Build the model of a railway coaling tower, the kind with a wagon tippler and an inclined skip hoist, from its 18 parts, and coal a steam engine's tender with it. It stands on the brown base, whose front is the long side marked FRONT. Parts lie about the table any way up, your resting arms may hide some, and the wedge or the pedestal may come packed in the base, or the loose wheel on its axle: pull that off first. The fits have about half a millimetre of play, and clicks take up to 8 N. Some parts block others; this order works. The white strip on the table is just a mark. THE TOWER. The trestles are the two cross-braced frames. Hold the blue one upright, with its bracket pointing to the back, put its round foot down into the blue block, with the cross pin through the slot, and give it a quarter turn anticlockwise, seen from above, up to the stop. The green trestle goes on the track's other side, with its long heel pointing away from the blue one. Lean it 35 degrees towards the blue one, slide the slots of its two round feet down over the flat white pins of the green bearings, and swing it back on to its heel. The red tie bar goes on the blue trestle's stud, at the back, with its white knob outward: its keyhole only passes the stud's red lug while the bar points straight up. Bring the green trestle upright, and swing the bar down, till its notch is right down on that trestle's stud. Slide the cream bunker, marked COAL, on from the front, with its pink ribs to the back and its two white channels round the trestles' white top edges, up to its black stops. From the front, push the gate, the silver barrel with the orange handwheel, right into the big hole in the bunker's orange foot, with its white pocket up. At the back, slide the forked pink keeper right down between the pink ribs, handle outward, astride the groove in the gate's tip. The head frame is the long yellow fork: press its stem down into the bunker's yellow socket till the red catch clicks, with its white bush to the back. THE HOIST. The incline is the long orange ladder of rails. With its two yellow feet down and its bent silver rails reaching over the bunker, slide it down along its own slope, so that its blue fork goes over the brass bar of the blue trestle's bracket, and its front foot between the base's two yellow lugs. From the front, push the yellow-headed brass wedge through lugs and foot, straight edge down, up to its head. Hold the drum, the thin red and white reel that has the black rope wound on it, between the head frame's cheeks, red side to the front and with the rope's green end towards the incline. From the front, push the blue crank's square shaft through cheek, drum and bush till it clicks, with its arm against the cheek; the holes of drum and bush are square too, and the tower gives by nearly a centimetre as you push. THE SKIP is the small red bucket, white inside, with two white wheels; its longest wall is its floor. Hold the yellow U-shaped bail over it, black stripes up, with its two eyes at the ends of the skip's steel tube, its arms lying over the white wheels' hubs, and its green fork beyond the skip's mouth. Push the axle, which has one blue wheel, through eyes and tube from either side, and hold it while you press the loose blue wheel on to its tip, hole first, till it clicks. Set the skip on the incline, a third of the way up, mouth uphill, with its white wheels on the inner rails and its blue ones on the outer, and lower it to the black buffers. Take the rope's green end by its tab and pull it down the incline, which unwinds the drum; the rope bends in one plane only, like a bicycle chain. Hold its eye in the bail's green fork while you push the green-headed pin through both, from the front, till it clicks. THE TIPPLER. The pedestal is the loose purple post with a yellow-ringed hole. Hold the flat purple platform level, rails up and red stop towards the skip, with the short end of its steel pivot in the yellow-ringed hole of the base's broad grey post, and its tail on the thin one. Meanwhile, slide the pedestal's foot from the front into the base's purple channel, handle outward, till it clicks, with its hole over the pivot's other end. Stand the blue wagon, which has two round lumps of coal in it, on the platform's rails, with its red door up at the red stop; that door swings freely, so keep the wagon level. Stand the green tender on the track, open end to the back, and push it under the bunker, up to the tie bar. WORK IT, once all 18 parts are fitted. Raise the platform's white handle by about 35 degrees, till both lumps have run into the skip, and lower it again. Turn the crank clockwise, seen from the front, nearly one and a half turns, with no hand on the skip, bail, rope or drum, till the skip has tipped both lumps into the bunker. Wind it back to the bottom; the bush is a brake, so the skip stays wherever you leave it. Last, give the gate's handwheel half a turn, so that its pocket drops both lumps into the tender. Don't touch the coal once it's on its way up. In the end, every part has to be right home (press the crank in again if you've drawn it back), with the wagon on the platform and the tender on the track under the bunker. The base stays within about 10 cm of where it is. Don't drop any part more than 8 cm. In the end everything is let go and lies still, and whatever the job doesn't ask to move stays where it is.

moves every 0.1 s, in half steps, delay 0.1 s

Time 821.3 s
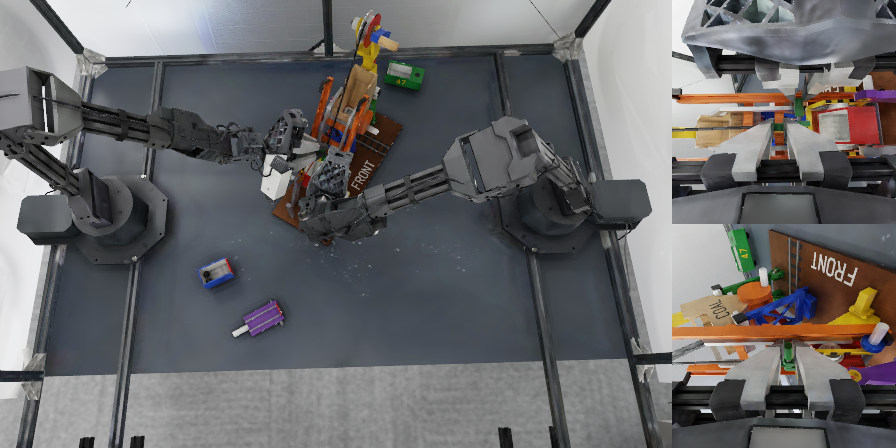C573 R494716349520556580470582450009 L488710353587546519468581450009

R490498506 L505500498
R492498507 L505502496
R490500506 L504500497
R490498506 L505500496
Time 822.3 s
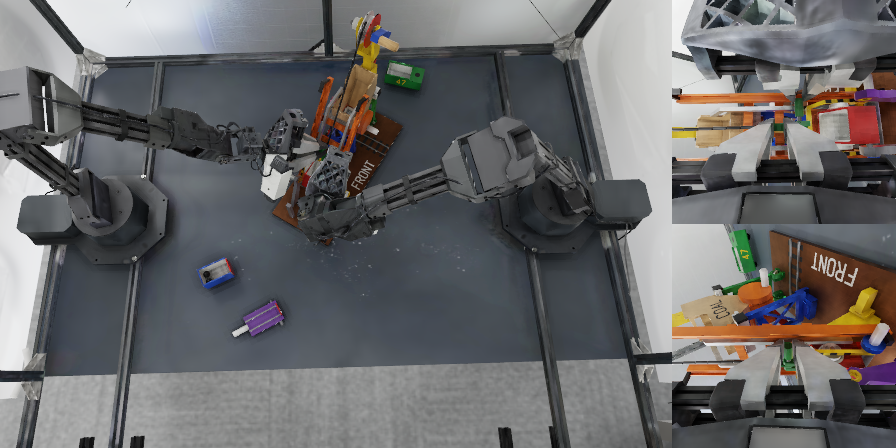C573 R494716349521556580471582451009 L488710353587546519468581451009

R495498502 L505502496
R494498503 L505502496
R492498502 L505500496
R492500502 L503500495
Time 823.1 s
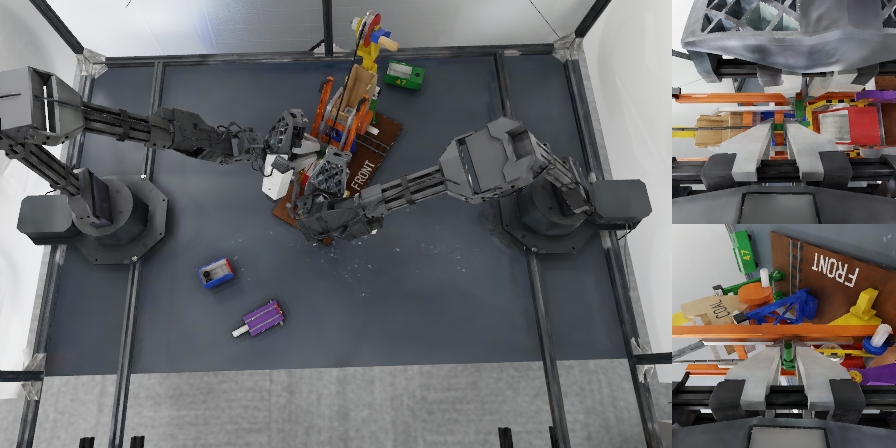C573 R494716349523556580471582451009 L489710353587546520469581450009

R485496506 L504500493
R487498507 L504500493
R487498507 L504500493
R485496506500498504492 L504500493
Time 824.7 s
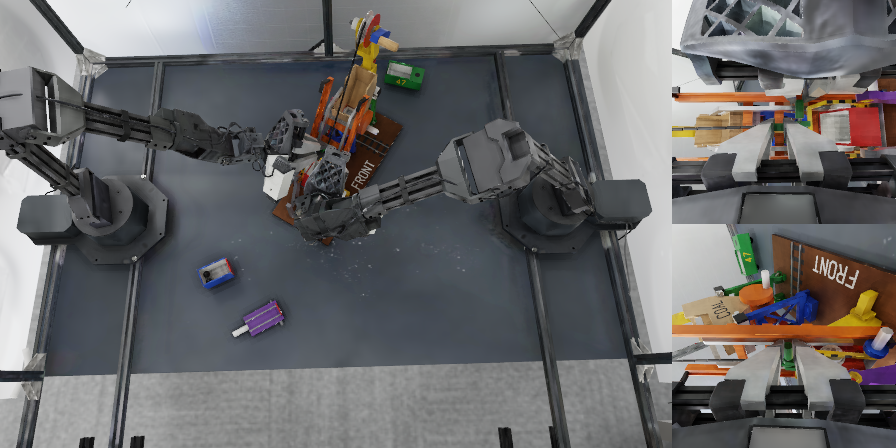C573 R494716349525555580472583451009 L489710353586546521469581450009

R487498507 L505498491
R487498507 L505498491
R485500506 L506498490
R487500507 L506498490
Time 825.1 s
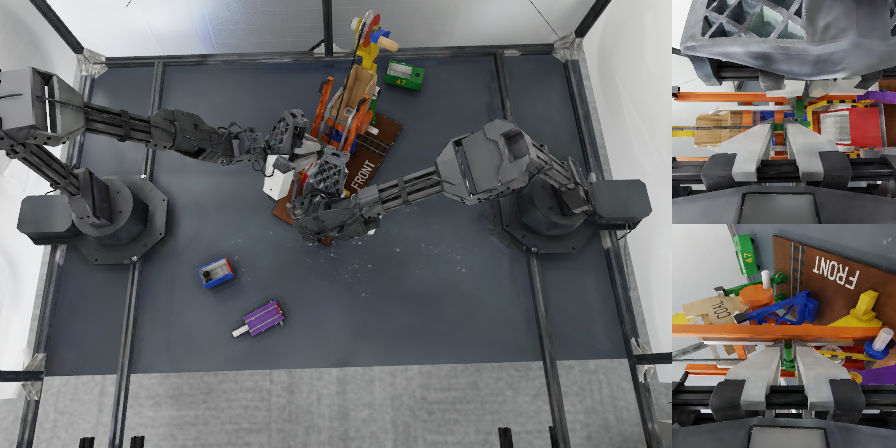C573 R494716349525555580473583451009 L489710353586546521469581450009

R486498508 L507496492
R486498508 L507498492
R500500500500500500492 L500500500500500500492
L500500500
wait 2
R499500502500500500514
R499500502500500500507
hold
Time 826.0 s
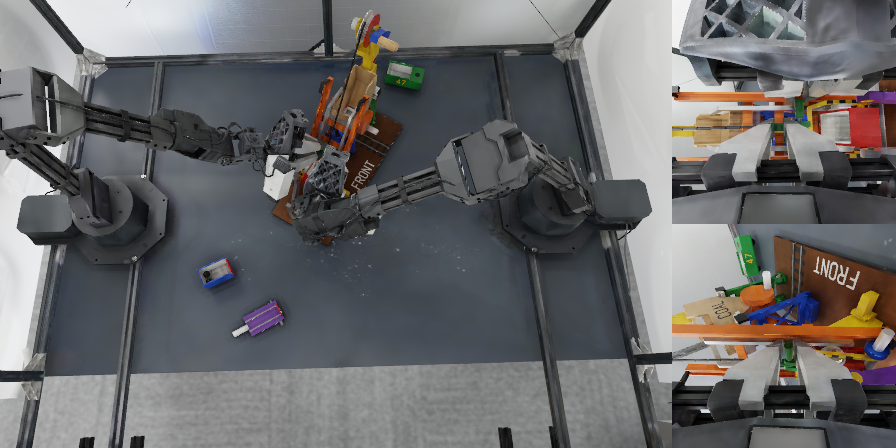C573 R494716349526554580473584452014 L489710354586546521469581450009

R497504498
R495504497
R497504498
R497502498
R496502500
R497502498
R496502500
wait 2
R497504498
R495502497
R496502500
R502504497
R503502495
R509502491
R514502487
R515500485
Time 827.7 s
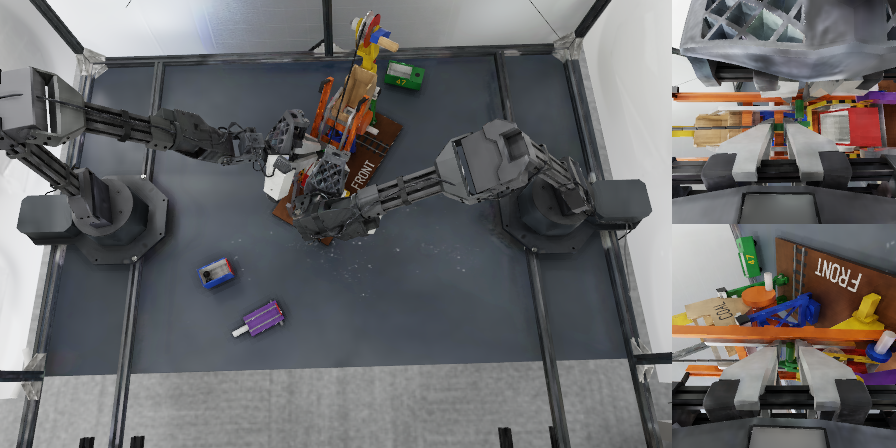C573 R495716349527554580474584452015 L489710353586546521469580450009

R515496485
R515492481
R514494483
R512494482
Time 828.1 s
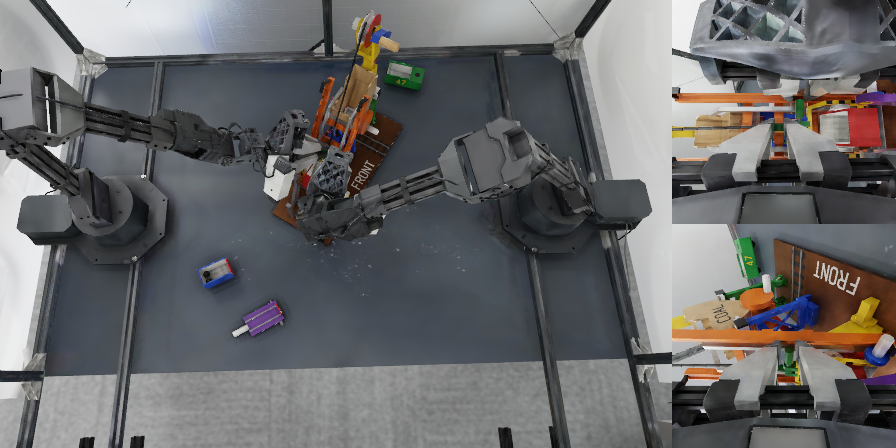C573 R495717349525554580473584452015 L489710353586546520469581450009

R512492482
R512492484
R512492484
R512494484
R512494484
R511494485
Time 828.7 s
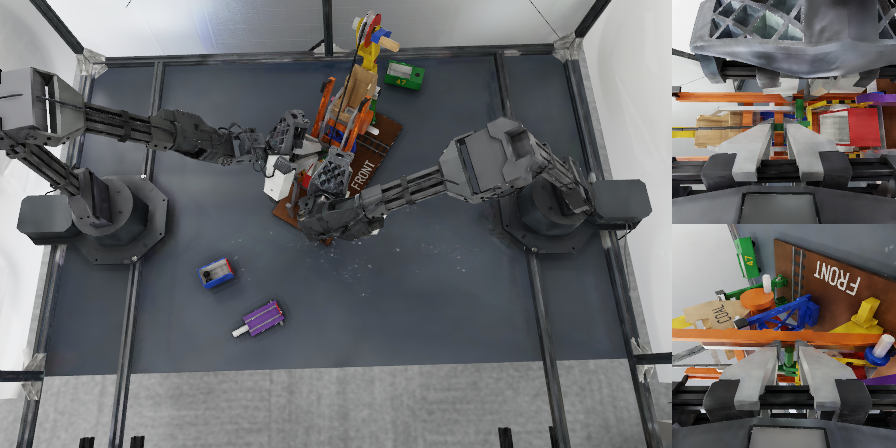C573 R496717349525554580473584452015 L489710353586546520469581450009

R511494485
R512494484
R511494485
R511494485
R511494485498500499485
R509494484498500499485
R510494487498500499492
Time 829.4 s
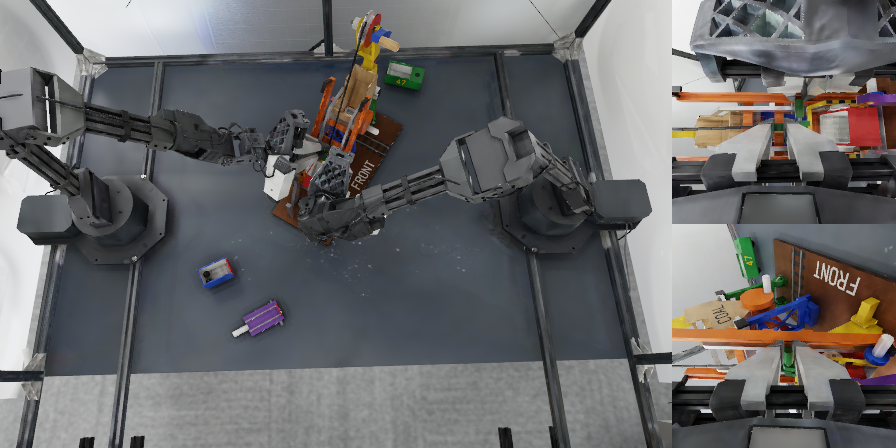C573 R496717349525554580472583452009 L489710353586546520469581450009

R509494484498500499492
R511494485498500499492
R510494487
R510494487
R509494484
R511494485
R509494484
R509494484
R510494487
R509494484
R508494486
R505494487
R502494488
R500494491
R500494491
R500494491
R501496489
R500494491
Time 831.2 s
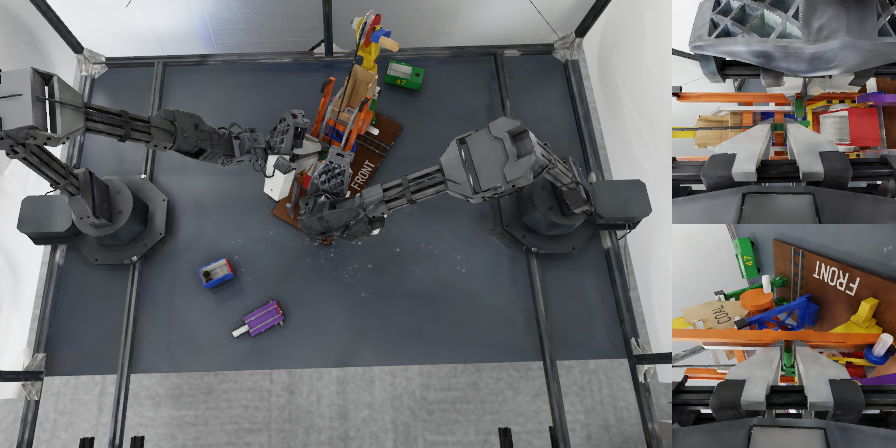C573 R496717349525555580472583452009 L489710353586546520469581450009

R500496491
R500496491
R501496494
R501496494
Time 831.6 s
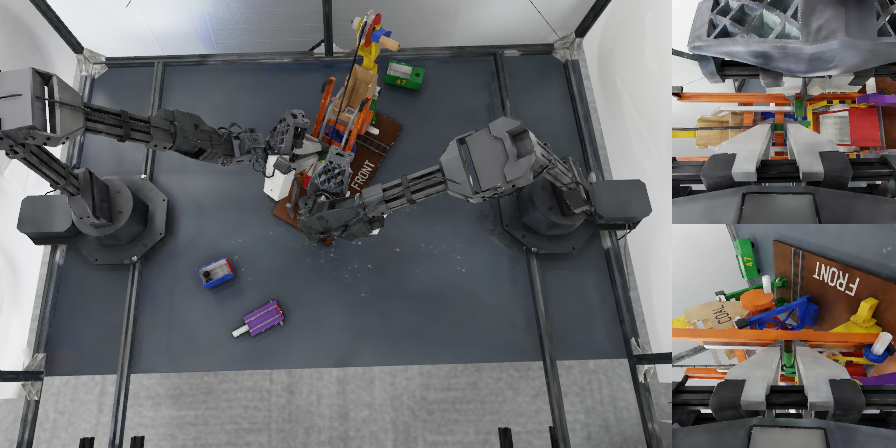C573 R496716349525555579473583451009 L489710353587546520469581450009

R501496494
R498496495 L503500495502504501491
R497496496 L506502490
R497498496 L505500491
R497498498 L504500493
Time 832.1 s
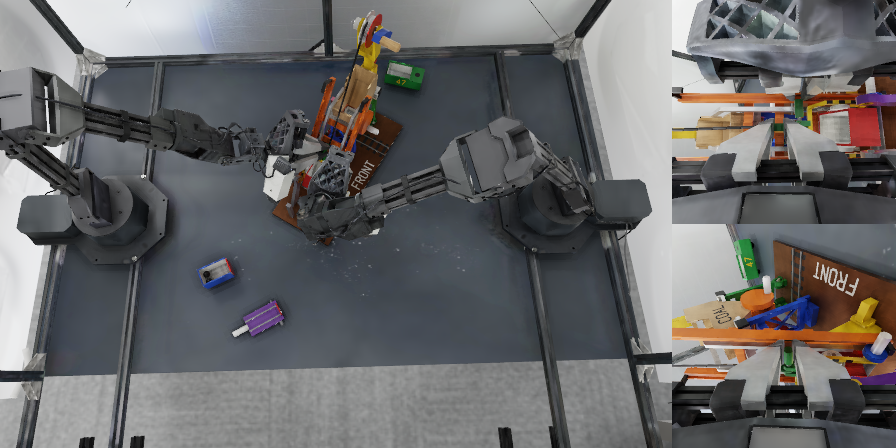C573 R496716349526555579473583451009 L489710353587546520469581450009

R495498497 L504500493
R494498499 L502502492
R492498498 L504500493
R491500500 L503500495
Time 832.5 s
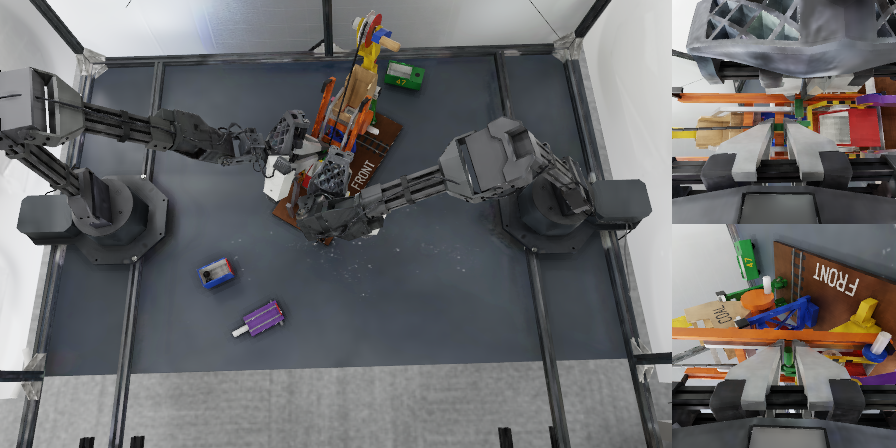C573 R496716349526555579473583451009 L489710353587546520469581450009

R490500501 L503502495
R491500504
R489500503 L501500498
R488500505 L500500496
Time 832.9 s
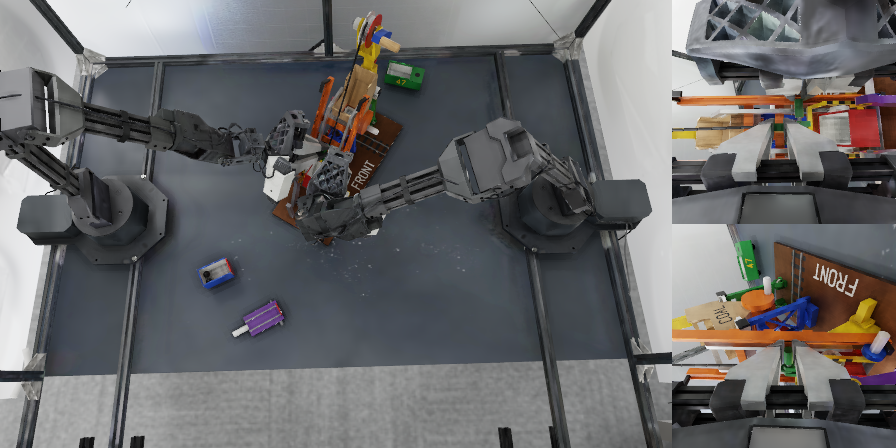C573 R496716349527555579473583451009 L489710353587546520469581450009

R488498505 L500500496
R489500503
R489500503 L502502497
R489500503
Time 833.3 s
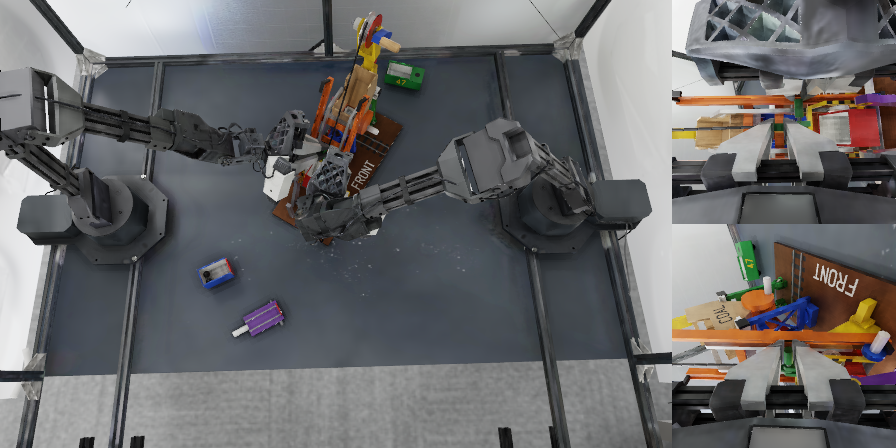C573 R496716349527555579473583451009 L489710353586546520468581450009

R491498504
R494498503
R496498500
R500500500500500500492 L500500500
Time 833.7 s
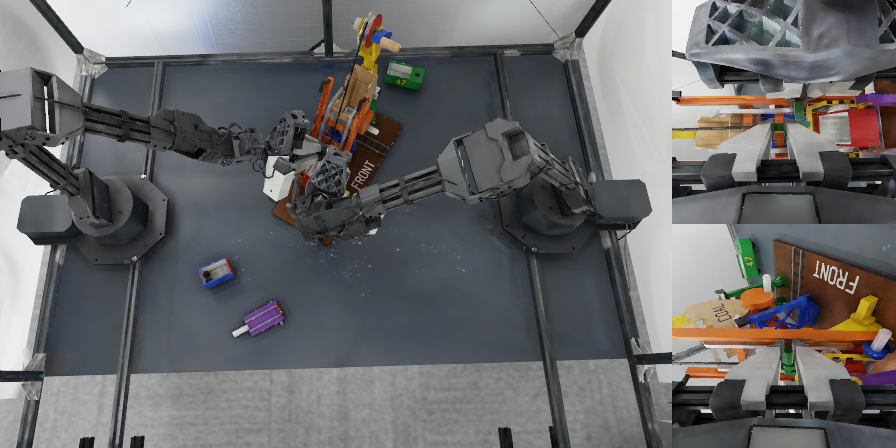C573 R495716349526555579473583451009 L489710353586546520468581450009

R500500500
hold
hold
R498500499
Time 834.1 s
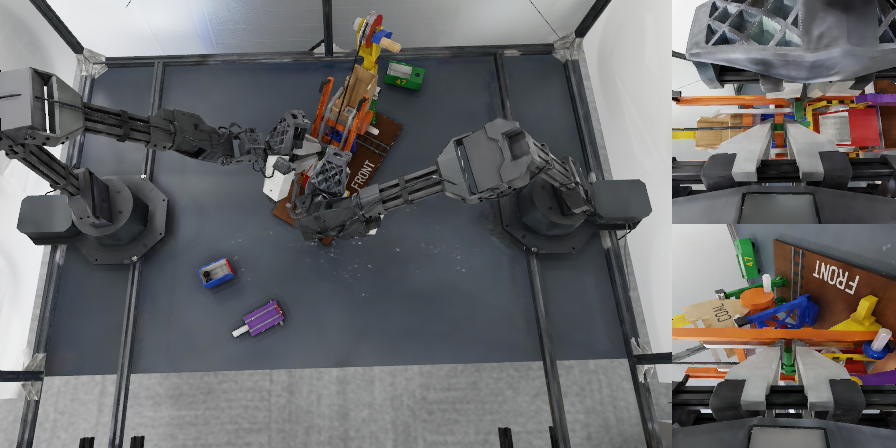C573 R495716349527555579473583451009 L489710353586546520468581450009

R497500501 L502500497
R495500502
R495500502
R494500503 L504500497
R494500503 L503500495
R494500503 L503500495
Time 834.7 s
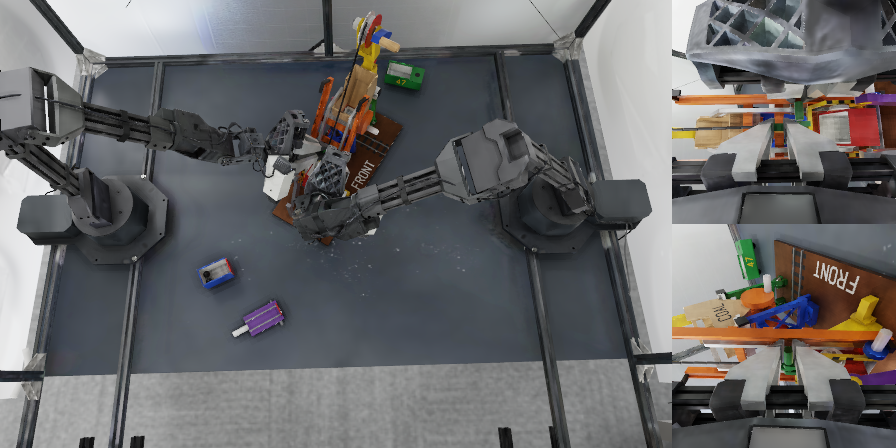C573 R495716349527555579474583452009 L489710353586546520468581450009

R491498504 L506500494
R491500504 L506500494
R492498502 L506500494
R494500503 L506500494
